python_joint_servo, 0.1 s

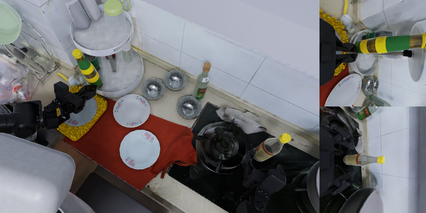R joints -13 -83 43 -106 -84 -10 -23, 551 -464 130, 90 -8 -42, -8 -100 0, 88. L joints 10 64 -28 -118 60 -3 38, 481 307 60, 92 0 -40, 0 -100 1, 0. Camera 175 -227 974, 37 22 -90, 52 -86 0
right.servo_j([-0.223, -1.455, 0.746, -1.849, -1.466, -0.167, -0.406])
right.gripper.move(0.088)
left.servo_j([0.174, 1.122, -0.494, -2.067, 1.054, -0.050, 0.671])
left.gripper.move(0.000)

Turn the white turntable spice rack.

right.gripper.move(0.089)
left.servo_j([0.180, 1.125, -0.496, -2.067, 1.061, -0.046, 0.672])
